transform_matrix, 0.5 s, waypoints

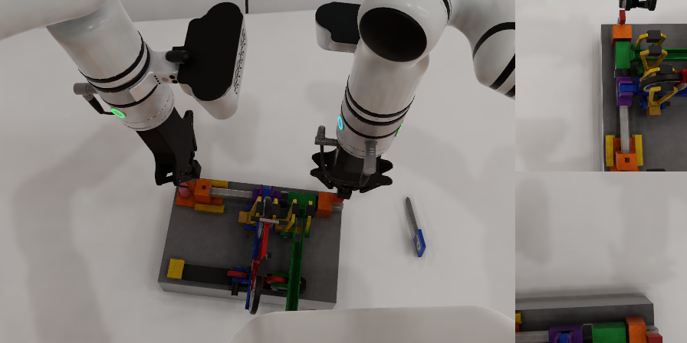R 347 -97 125, 0 1 -100, -23 -97 0, 0. L 375 82 158, -5 -20 -98, -98 22 0, 0. Camera 87 33 753, 42 -4 -91, -10 -100 0
right matrix: 0.974 -0.225 -0.004 0.347 -0.225 -0.974 0.006 -0.097 -0.005 -0.005 -1.000 0.125; gripper: 0.000
left matrix: -0.213 -0.976 -0.047 0.375 -0.955 0.218 -0.199 0.082 0.204 0.003 -0.979 0.158; gripper: 0.000

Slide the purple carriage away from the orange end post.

right matrix: 0.975 -0.222 0.001 0.350 -0.222 -0.975 0.000 -0.095 0.001 0.000 -1.000 0.098
left matrix: -0.212 -0.976 -0.047 0.375 -0.956 0.218 -0.196 0.083 0.201 0.003 -0.980 0.157
